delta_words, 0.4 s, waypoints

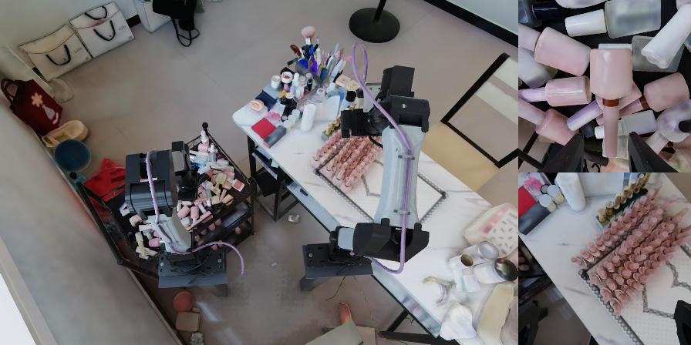R 268 644 473, -3 86 52, 100 0 5, 90. L -251 980 409, 1 100 -3, 0 3 100, 29. Camera 1067, -1 89 46, 100 1 0

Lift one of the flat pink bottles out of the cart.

L right 3 down 44 away 2 tipaway 1 tipleft 1 close 1
